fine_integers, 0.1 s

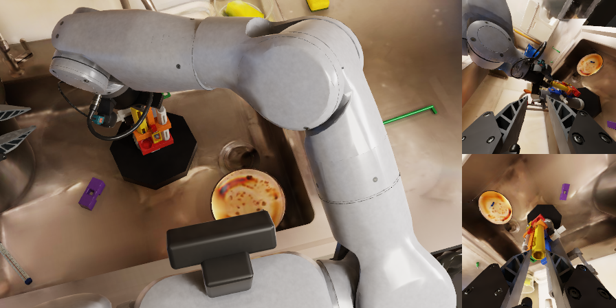R 432 97 349, 24 -9 -97, 49 87 4, 22. L 357 250 479, 41 -86 -31, -48 8 -87, 30. Camera -71 19 1115, 43 -9 -90, -21 -98 0
43173,9721,34852,7315,27832,-407,2181,35670,24989,47942,-10516,22968,-18334,3029

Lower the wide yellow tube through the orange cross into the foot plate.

43244,9630,34278,7353,27825,-425,0,35673,24982,47962,-10530,22952,-18343,3037
